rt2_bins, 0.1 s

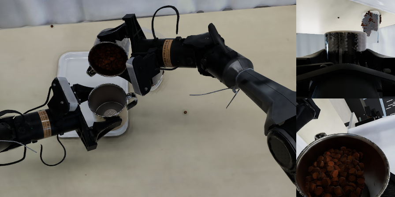R 454 38 216, 35 86 -37, 48 18 86, 79. L 362 54 141, 34 -88 -32, 93 37 -2, 79. Camera 6 -8 836, 47 -4 -88, -9 -100 -1

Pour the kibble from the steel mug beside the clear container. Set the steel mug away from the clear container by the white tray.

0 128 128 128 128 128 128 159 128 128 128 128 129 128 156
